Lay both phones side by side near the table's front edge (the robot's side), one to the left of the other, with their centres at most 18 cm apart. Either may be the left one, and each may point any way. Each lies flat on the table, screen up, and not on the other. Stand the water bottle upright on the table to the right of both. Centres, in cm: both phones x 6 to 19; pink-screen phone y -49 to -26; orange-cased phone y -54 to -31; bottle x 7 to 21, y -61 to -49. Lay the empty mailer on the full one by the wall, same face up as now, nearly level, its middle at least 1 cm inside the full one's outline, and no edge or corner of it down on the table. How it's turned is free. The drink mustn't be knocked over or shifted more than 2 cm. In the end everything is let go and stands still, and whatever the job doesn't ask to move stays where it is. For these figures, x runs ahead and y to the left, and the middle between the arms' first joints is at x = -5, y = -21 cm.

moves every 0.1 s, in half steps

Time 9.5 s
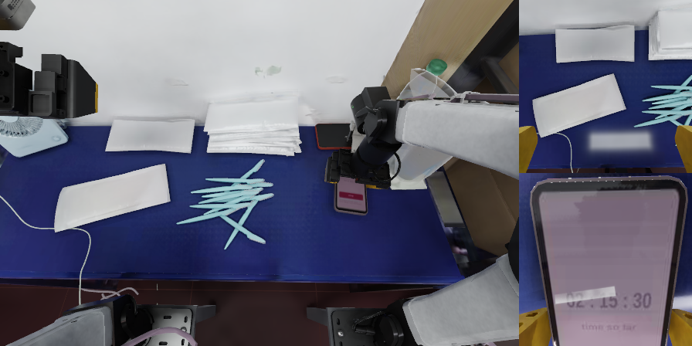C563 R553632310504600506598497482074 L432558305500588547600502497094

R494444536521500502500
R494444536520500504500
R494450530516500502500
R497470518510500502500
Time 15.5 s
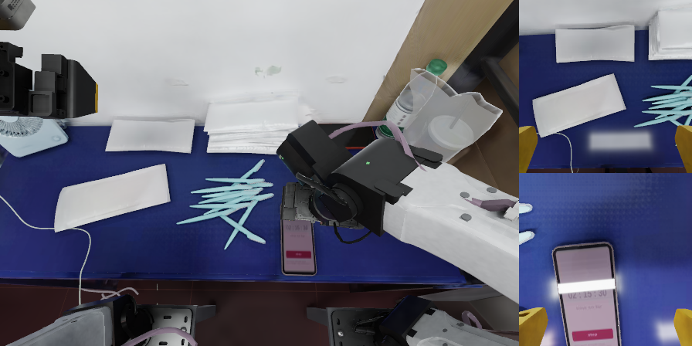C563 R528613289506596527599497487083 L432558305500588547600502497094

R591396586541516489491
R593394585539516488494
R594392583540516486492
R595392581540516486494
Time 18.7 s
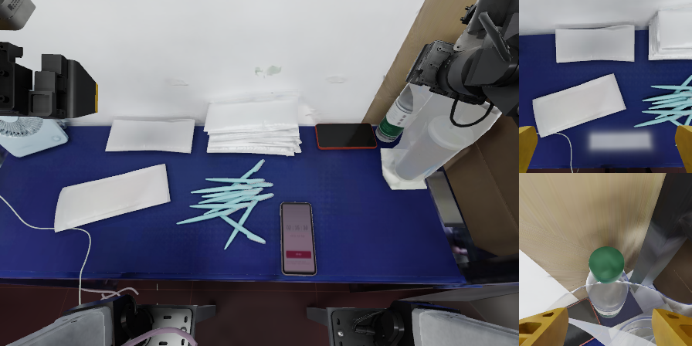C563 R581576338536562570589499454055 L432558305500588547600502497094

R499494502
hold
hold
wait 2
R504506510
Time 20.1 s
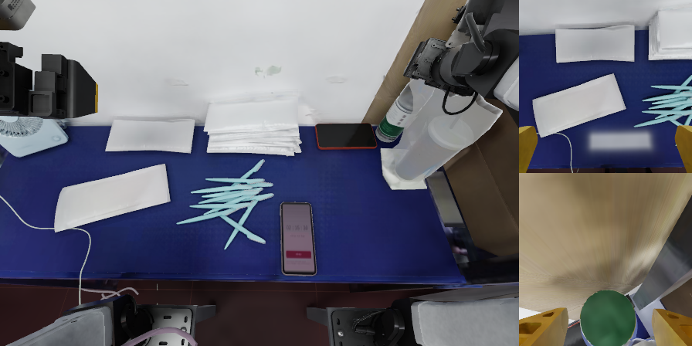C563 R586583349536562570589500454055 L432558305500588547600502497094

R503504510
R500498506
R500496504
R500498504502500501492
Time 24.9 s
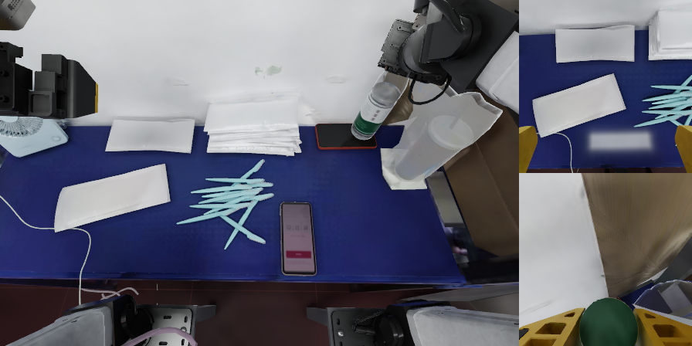C563 R564571342535561571589501455030 L432558305500588547600502497094

R496510408497512497490
R503514406496510499490
R508518406494508498490
R510520437494506498490
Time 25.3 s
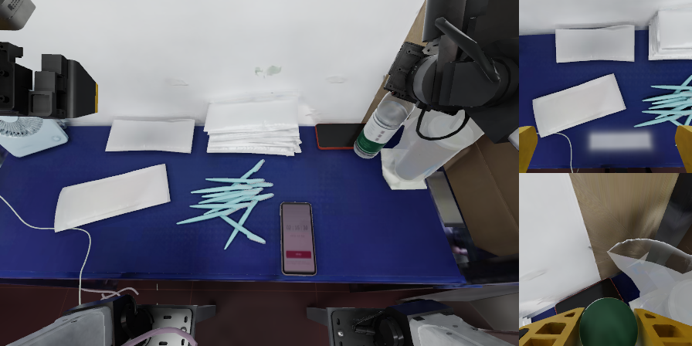C563 R563570327537560571588502453030 L432558305500588547600502497094

R508520438495506496490
R506526431493504497490
R507526412491504496490
R509520439493506497490
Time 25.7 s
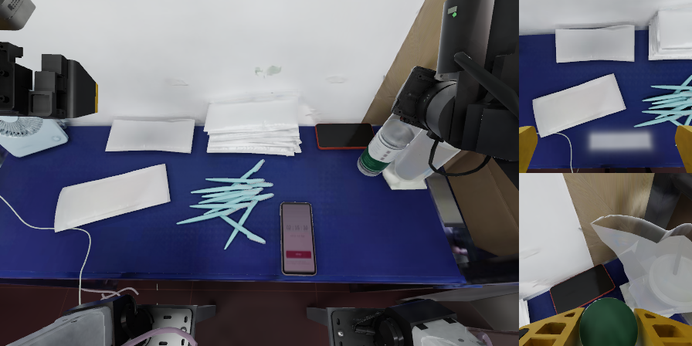C563 R563570316536560571588502453030 L432558305500588547600502497094

R519518443495506496490
R525528437493506497490
R532532420491506496490
R546528424493506497490
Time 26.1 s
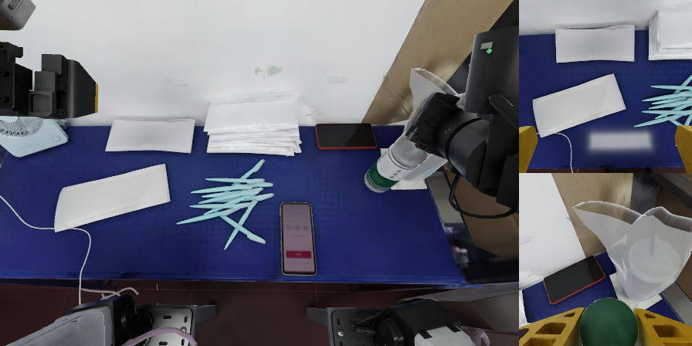C563 R565570306537559572588502453030 L432558305500588547600502497094

R559528433493504497490
R562536437487502495490
R561542445483496495490
R558542452482492497490
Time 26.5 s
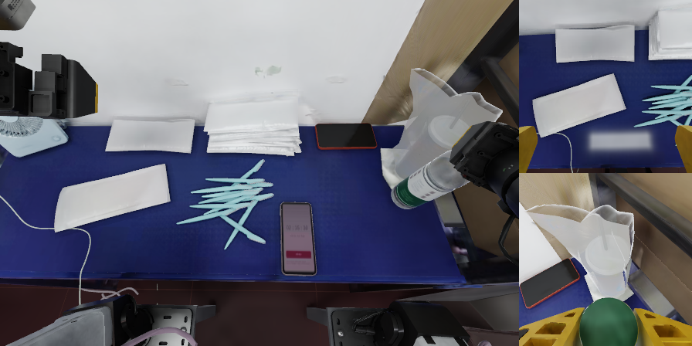C563 R579569293544556570583504444030 L432558305500588547600502497094

R558542458483490500490
R528540479485484500490
R517544485486480503490
R517546490488480504490
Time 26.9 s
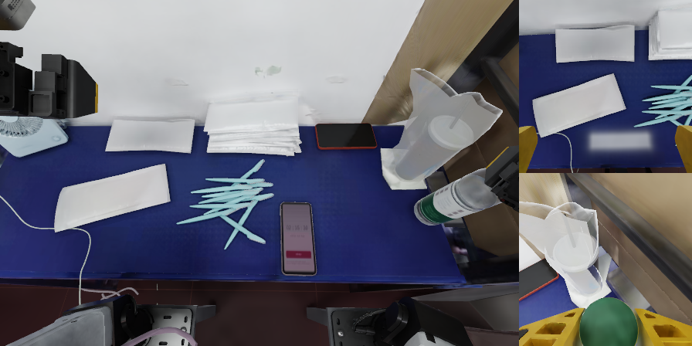C563 R587571286546557568582501443030 L432558305500588547600502497094

R522548487490484504490
R518542492492484503490
R506542502494482504490
R496544509494482504490
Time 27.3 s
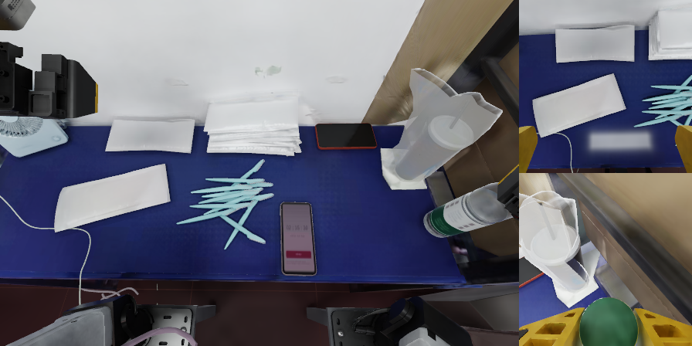C563 R592574282547557567582500443030 L432558305500588547600502497094

R491544512493486506490
R494538509495490507490
R497536507495492507490
R497538507496492505490
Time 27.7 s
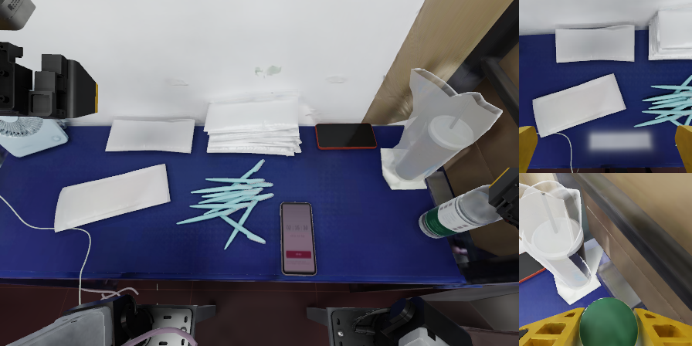C563 R591577283545558568584500446030 L432558305500588547600502497094

R497540507495494507490
R498540506495494507490
R498534506495494507490
R498528506495494507490
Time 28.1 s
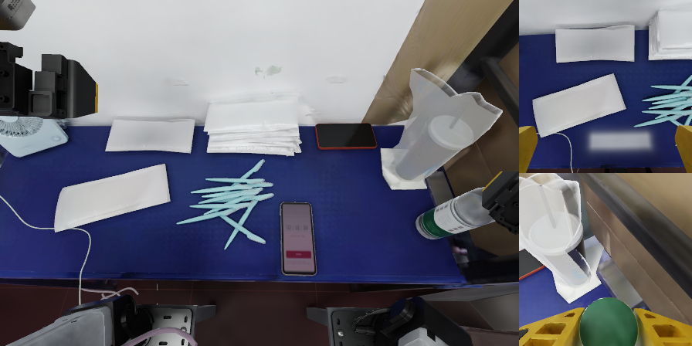C563 R591580283544558568584500446030 L432558305500588547600502497094

R498524506496494505490
R498524506496494505490
R498524506496496505490
R498524506495496507490
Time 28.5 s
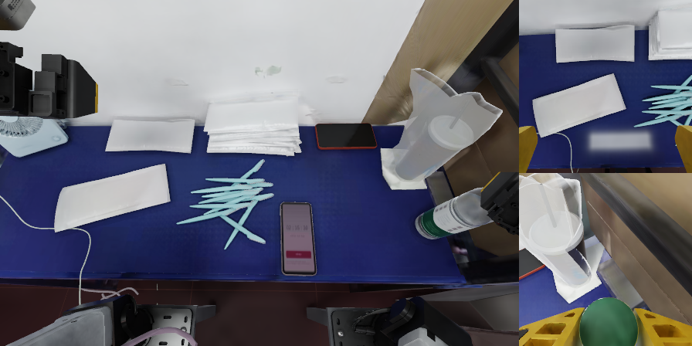C563 R591581283544558569585500447030 L432558305500588547600502497094

R498520506495496507490
R499514504496496505490
R499508502
hold
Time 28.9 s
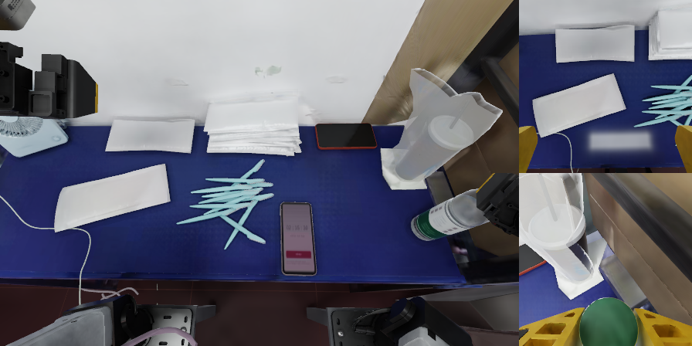C563 R591582283541560569585501448030 L432558305500588547600502497094

hold
hold
hold
R500500500500502500527
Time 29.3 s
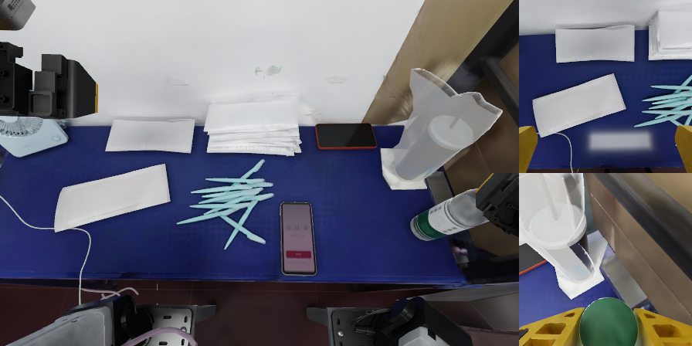C563 R591582284541560569586501448035 L432558305500588547600502497094

R500500500500502500527
R501502498500502500517
R501502498
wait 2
R494486493
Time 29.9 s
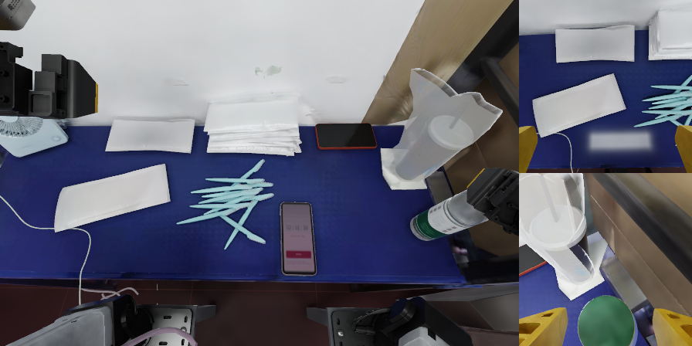C563 R591582284541560569586501448056 L432558305500588547600502497094

R489468489
R472446495500494500500
R460424508503488497500
R449452529503482497500
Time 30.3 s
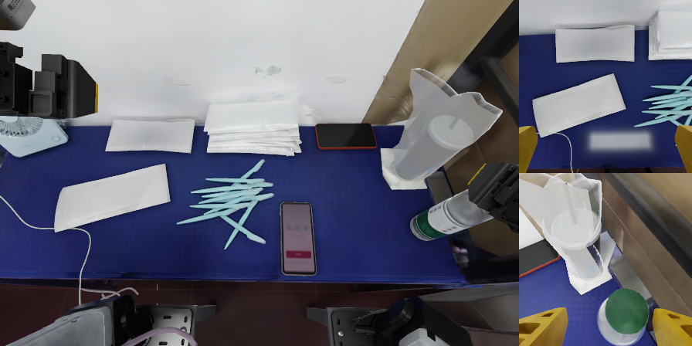C563 R585575284536560571589501454056 L432558305500588547600502497094

R449490546500478500500
R453522552497480503500
R456534556495480502500
R452546554493480501500
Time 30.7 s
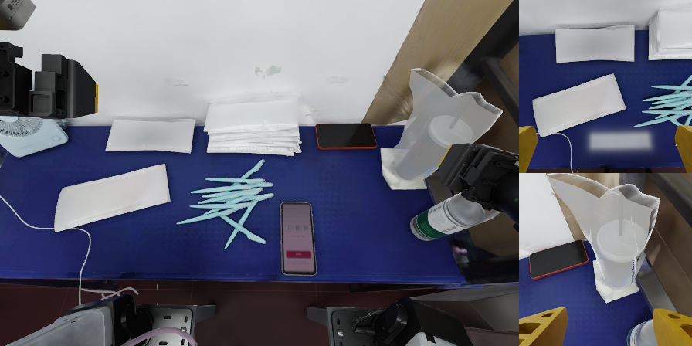C563 R576576293524559577595501469056 L432558305500588547600502497094

R453550552491478501500
R453550552491478501500
R452552554493478501500
R451554553493478501500
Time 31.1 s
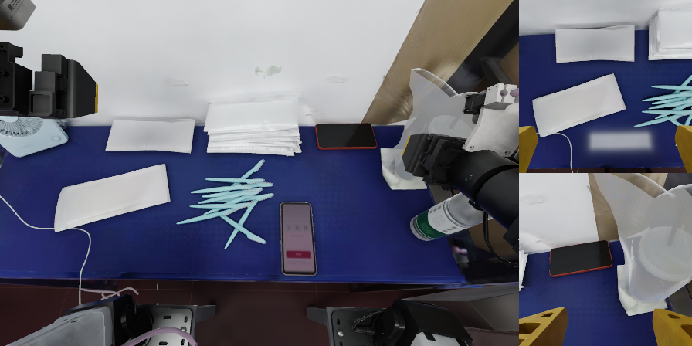C563 R568582304513559579599500484056 L432558305500588547600502497094

R455558553491480501493
R459562553491480501493
R462564552491482501500
R467572551491482501490
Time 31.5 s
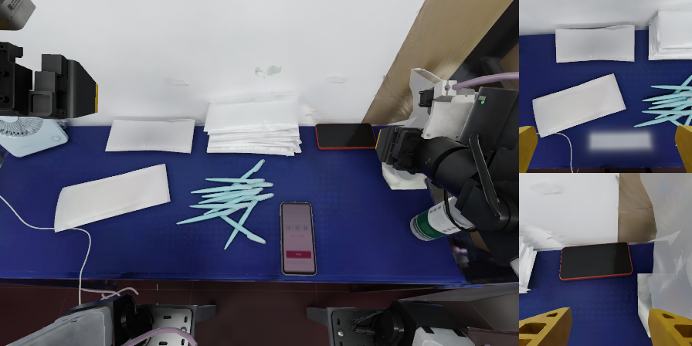C563 R563589313506561579600500492050 L432558305500588547600502497094

R470572553493484501492
R472574549493484501495
R475580546491486501486
R480582546492488499492
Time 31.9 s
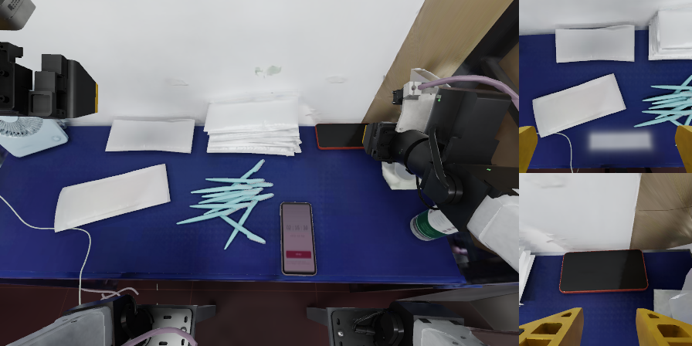C563 R560598323502561579600501497034 L432558305500588547600502497094

R484582545492490499494
R487584544492492499484
R487584542491494501492
R489580539491494501493
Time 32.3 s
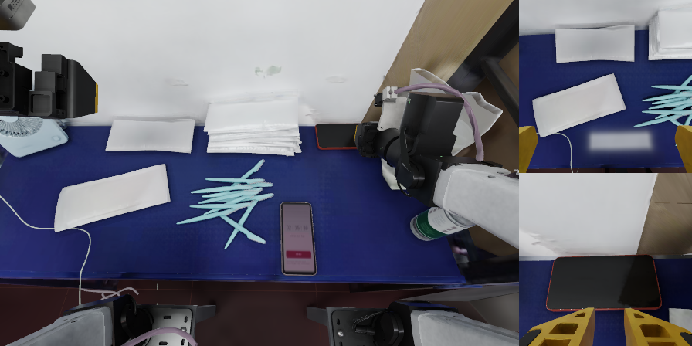C563 R560612333501562578600501498018 L432558305500588547600502497094

R490558524494494500495
R490542524496494500492
R489532528498494499490
R489532528498494499491
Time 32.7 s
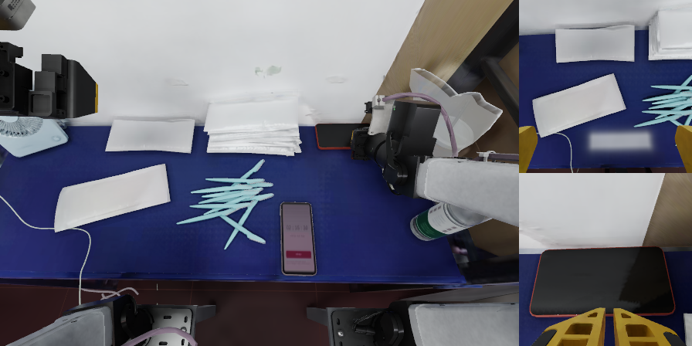C563 R560619336501564577600501498004 L432558305500588547600502497094

R490522530500494500500
R490512530503494499500
R491508529503494499500
R490508524503494499500
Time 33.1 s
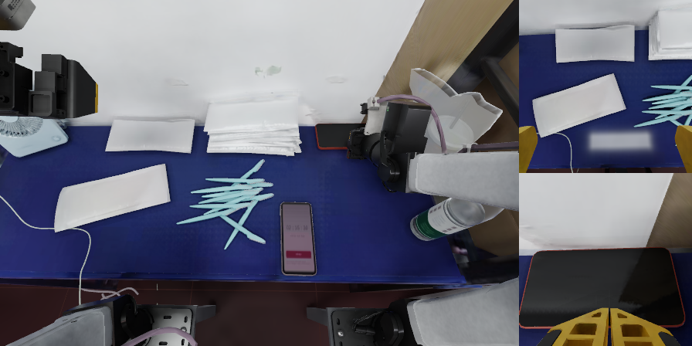C563 R560624339501565576600501498000 L432558305500588547600502497094

R490508524502494501500
R490508524
R489508522
R491504518
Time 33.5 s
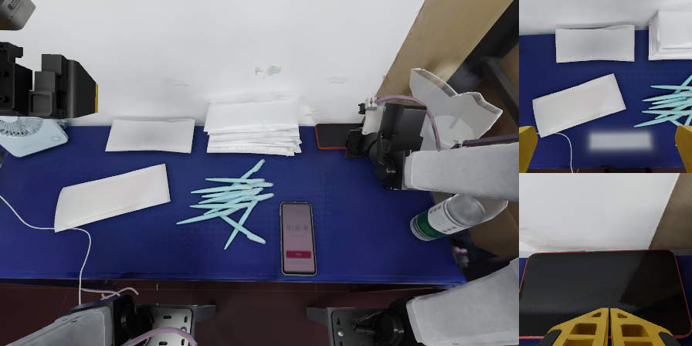C563 R560626341501565576600501499000 L432558305500588547600502497094

R490500515
R490496515
R490496515
R490496513
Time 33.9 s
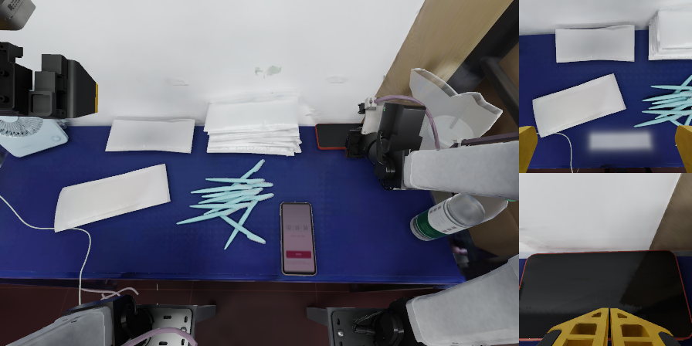C563 R560626341500565576600501499000 L432558305500588547600502497094

R490498513
R490498509
R493498506
R495498502
